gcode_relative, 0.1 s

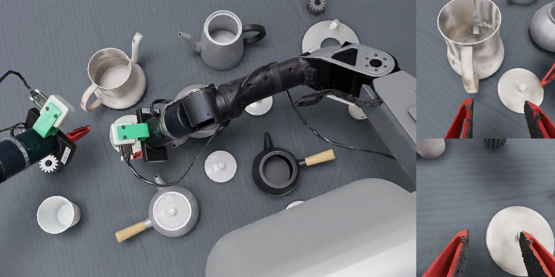R 408 165 71, 13 67 -73, 98 -20 0, 39. L 476 236 141, 32 -63 -70, -89 -45 0, 40. Camera 216 69 919, 17 -7 -98, -38 -93 0

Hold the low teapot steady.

T1 G91 G1 X-21.7 Y-5.7 Z10.2 A-0.6 B0.1 C0.9 S39.5
T2 G91 G1 X-29.1 Y0.2 Z-4.7 A0.8 B0.4 C-3.2 S40.4
